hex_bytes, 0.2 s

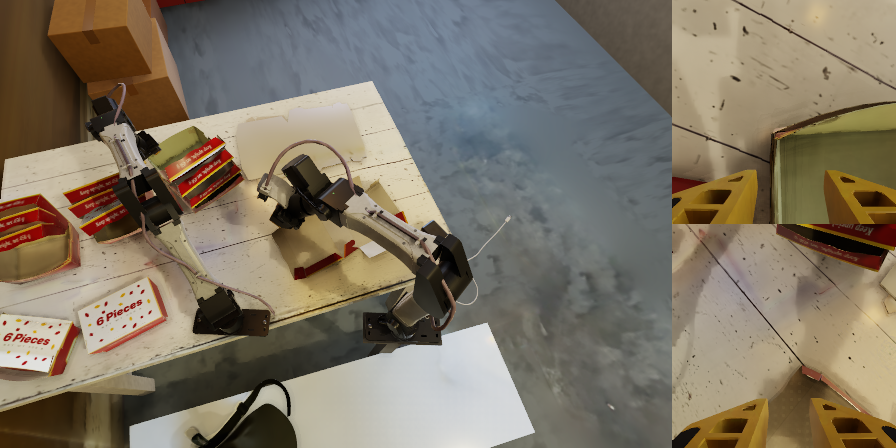R -132 768 427, -65 73 22, 34 1 94, 20. L -559 879 679, -12 93 35, 72 -16 68, 32. Camera 989, 1 89 46, 100 -2 0

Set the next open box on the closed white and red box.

800800800800800800C87808808800800800800A9B
